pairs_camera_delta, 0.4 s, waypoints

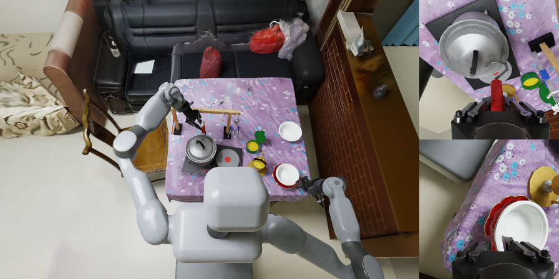R 509 259 1380, -20 14 97, -48 -87 3, 22. L -39 -64 1329, 53 59 60, 51 -79 33, 23. Camera 1463, 0 -46 -89

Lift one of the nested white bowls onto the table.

R: position x=-5 y=+2 z=+19 rotation rx=-0.1 ry=+0.0 rz=+0.0 grip=+1 | L: position x=+0 y=+0 z=+0 grip=-23
